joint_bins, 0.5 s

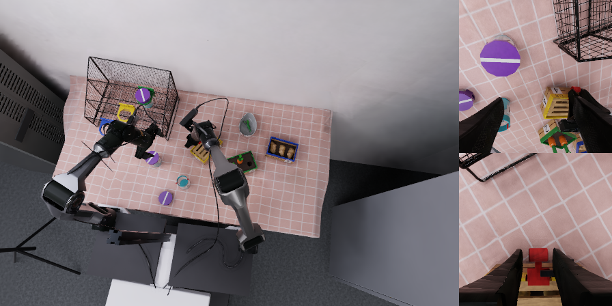R joints 31 123 -92 11 45 -33, 398 -3 66, 17 27 -95, 86 -52 1, 32. L joints -22 91 -71 -13 62 -89, 302 128 172, 13 -25 -96, 93 -31 20, 78. Camera -6 -209 1212, 29 4 -96, 14 -99 1

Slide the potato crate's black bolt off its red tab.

129 132 128 128 124 128 77 128 128 128 128 128 128 199
